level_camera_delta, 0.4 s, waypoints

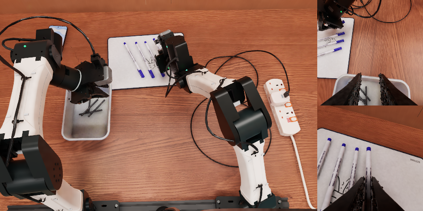R 9 858 536, -36 58 73, 89 -1 45, 8. L -154 708 314, 64 77 5, 9 -1 -100, 23. Camera 905, 0 93 35, 100 0 0

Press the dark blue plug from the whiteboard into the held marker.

R503519506500503502494 L500500500500500500501
